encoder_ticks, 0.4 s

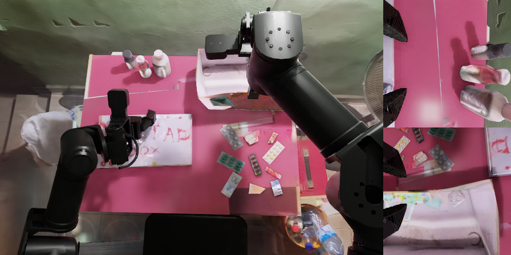R joints -100 -10 106 -49 -16 38 89, 587 -134 163, -11 -7 -99, 99 -1 -10, 44. L joints -25 28 -14 -103 86 68 63, 542 218 25, 59 2 -80, 4 -100 0, 75. Camera 302 16 873, 22 2 -98, 4 -100 -1
907,1937,3250,1492,1868,2481,3056,44,1769,2365,1892,872,3022,2816,2770,75

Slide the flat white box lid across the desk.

907,1937,3250,1492,1868,2481,3056,44,1909,2414,1948,719,3077,2819,2798,74
